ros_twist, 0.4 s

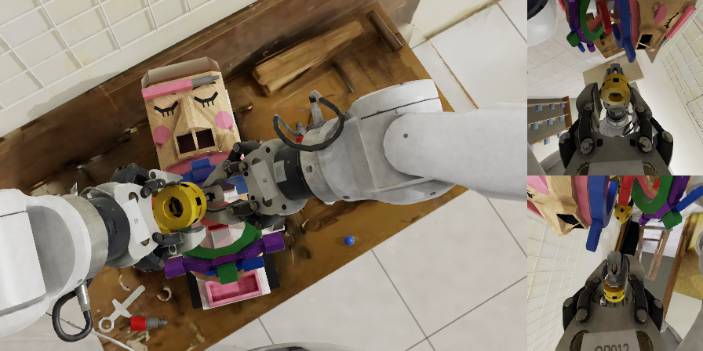R 364 10 347, 14 74 -66, -97 -4 -25, 22. L 349 47 400, 22 -56 -80, 97 3 25, 50. Camera 175 1 1114, 25 -6 -97, -25 -97 0

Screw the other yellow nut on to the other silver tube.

right_twist: {linear: {x: -0.001, y: 0.001, z: -0.001}, angular: {x: 0.00, y: 0.00, z: 0.00}}
right_gripper: {position: 0.008}
left_twist: {linear: {x: -0.001, y: -0.002, z: -0.004}, angular: {x: 0.45, y: -1.14, z: -1.64}}
left_gripper: {position: 0.049}
